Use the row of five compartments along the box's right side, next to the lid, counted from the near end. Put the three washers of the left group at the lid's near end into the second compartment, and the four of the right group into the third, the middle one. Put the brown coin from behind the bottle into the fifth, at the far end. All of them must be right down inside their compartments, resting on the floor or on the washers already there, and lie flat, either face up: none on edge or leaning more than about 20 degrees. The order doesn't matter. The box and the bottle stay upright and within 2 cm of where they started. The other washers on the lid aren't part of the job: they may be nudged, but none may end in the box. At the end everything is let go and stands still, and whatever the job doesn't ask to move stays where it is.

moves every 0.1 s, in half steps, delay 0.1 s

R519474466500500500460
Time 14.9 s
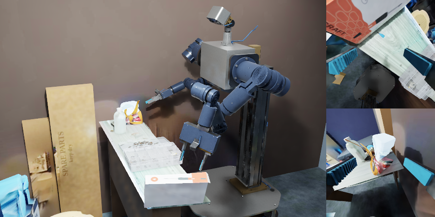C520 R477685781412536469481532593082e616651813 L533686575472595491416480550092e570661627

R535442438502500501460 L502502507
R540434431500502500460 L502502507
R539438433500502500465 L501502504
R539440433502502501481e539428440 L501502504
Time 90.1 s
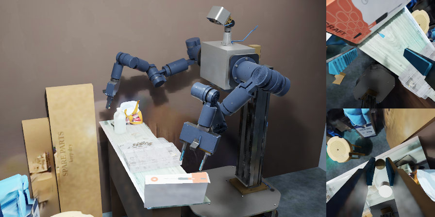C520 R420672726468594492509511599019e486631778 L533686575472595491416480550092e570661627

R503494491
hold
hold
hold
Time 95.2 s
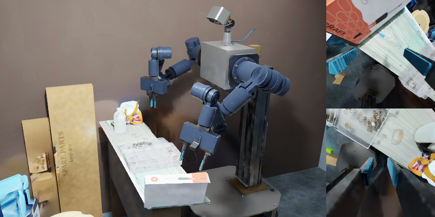C520 R490669713500600500420500560026e492634766 L533686575472595491416480549083e569661626

L500480500500500500460
L500476500500500500460
L500476500500500500474
L499486497500500500489
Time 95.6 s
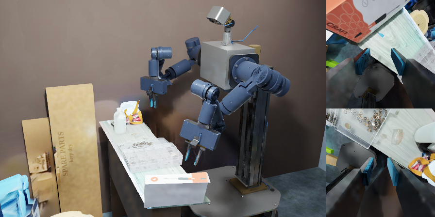C520 R490669713500600500420500560026e492634766 L533682576472596492415480549034e567659626

hold
hold
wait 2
L492498504499504502500e499500502
L466492511495514502500e497498501
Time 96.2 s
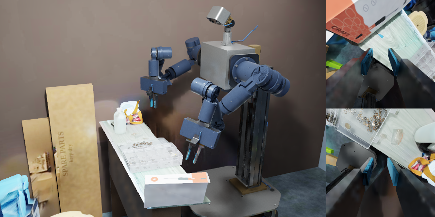C520 R490669713500600500420500560026e492634766 L531681576471595491417480552031e566658625

L434484523492526504500e494494500
L407476541489538507500e488492498
L386470563487550508500e486488497
L374470591487558506500e482484498
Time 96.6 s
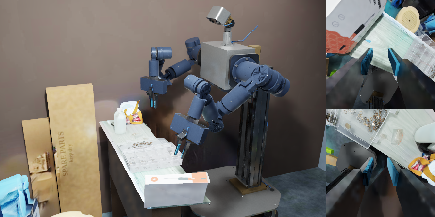C520 R490669713500600500420500560026e492634766 L513677584466594493435482573031e564657625

L374472620485564505500e479482499
L383478647483568505500e480482501
L405492668485570501500e480478503
L432510682485570495500e479476505
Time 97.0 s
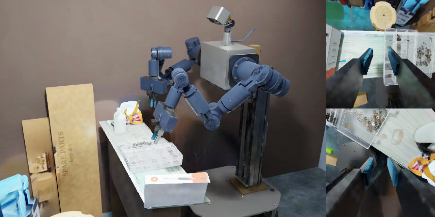C520 R490669713500600500420500560026e492634766 L488672615462592501481491598031e560653625

L461528684484566490500e479476505
L493546674485562488500e480476508
L520562656485556484500e484478509
L540574629482548479500e483476511
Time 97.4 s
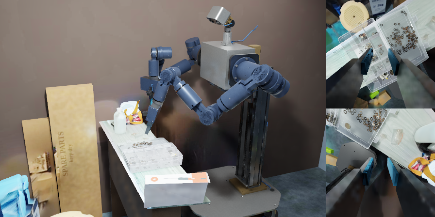C520 R490669713500600500420500560026e492634766 L486684657476597505533503594030e556647627

L551580599482540479500e485476512
L555580571483530481500e490482511
L556576546483524481500e490484511
L551566525485518482500e492484510
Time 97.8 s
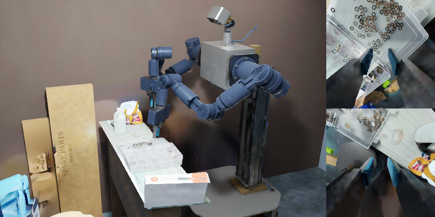C520 R490669713500600500420500560026e492634766 L496700670489599498553508585030e553644629

L539554510488510487500e495488509
L528538504490506492500e495490507
L516520502494504494500e496494505
L504508499e499496504
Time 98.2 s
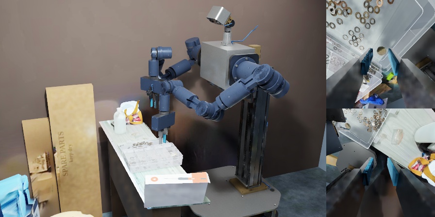C520 R490669713500600500420500560026e492634766 L503708672497599490558510581030e552642630

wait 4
L501502503
hold
L499502502
L500504500e518522515
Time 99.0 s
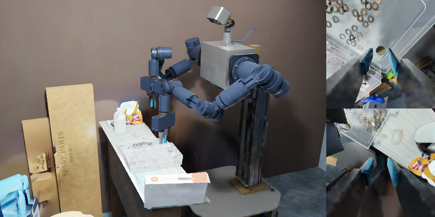C520 R490669713500600500420500560026e492634766 L502709672497599490558510581030e553642632

L502506501e521526518
L504506501
L500504500
L500504500
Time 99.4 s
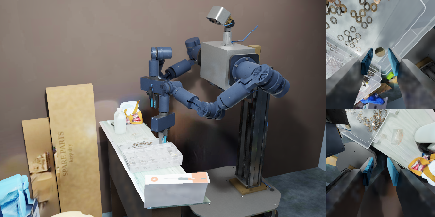C520 R490669713500600500420500560026e492634766 L503710673497600491558509581030e555644634

Le510514508
L500504500e512514509
L504506501
hold
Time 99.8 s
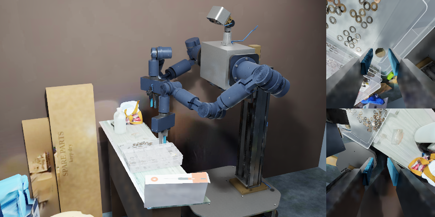C520 R490669713500600500420500560026e492634766 L503710672497600491558509581030e556645635

L500504500
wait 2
L500504500e509510503
L500506500e509512505
L502504501
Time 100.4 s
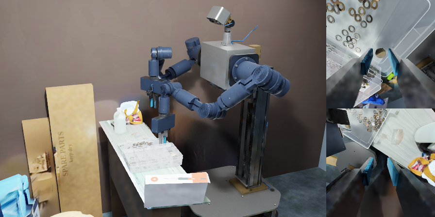C520 R490669713500600500420500560026e492634766 L502711672497599491558510581030e556646636

hold
hold
L500498500
L500496500
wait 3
L500500500
L500502500
L500502500500500500485
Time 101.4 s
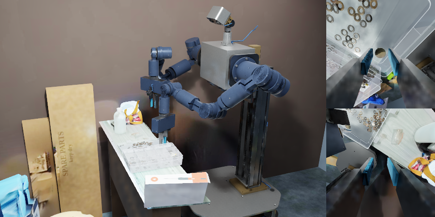C520 R490669713500600500420500560026e492634766 L503711672497599490558510581030e557646636

L500502500500500500485
hold
hold
Re501498498 Le498498495
Re501498498 L500500500500500500506e493494489
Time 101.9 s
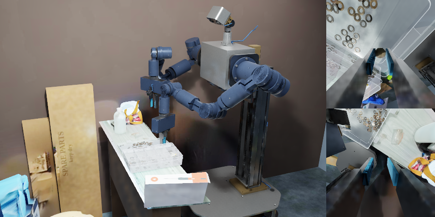C520 R490669713500600500420500560026e492634766 L503711673497600491559509581020e556645636

L499478502
Re501498498 L499478502e491488497
L499472504
L488462498504486508500
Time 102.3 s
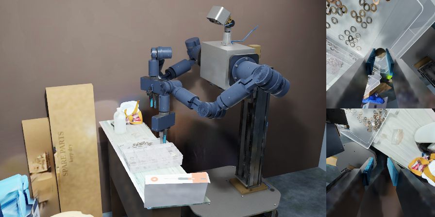C520 R490669713500600500420500560026e492634766 L503707672497599490559510581020e555645635

L480464484505472515500
L474466478505470515500
L469468474505470515500
L482482485504482508500
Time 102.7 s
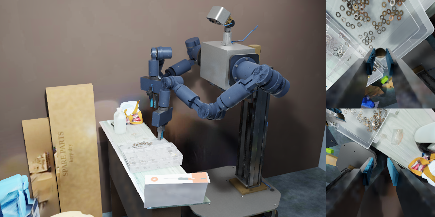C520 R490669713500600500420500560026e492634766 L497698669487599494537511592020e555645632

L497496497
hold
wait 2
L484504492502492505500e499500491
L442510466505468515500e497502480
